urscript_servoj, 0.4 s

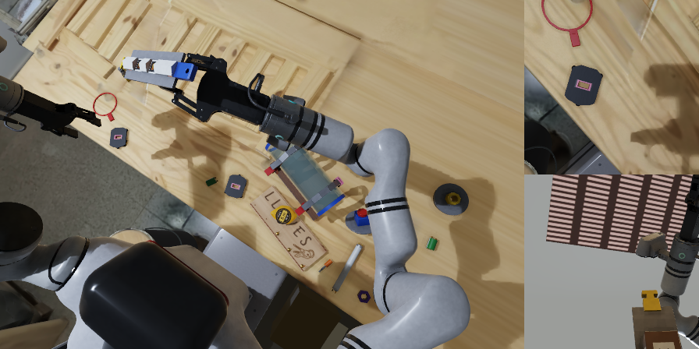R joints 69 94 -123 -54 1 -67 245, 318 144 445, -25 91 33, -96 -18 -21, 30. L joints -35 11 162 98 22 68 -197, 169 416 236, 9 -18 -98, 76 -63 18, 64. Camera 228 -95 763, 11 19 -97, 54 -84 -10
servoj([1.2051, 1.6466, -2.1483, -0.9456, 0.0204, -1.1707, 4.2845]) # right
rq_move(137) # right
servoj([-0.6192, 0.1937, 2.8263, 1.7094, 0.3803, 1.1919, -3.4354]) # left
rq_move(1) # left

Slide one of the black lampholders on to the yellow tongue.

rq_move(255) # right
servoj([-0.4881, 0.1298, 2.8130, 1.7668, 0.4423, 1.0244, -3.3115]) # left
rq_move(0) # left
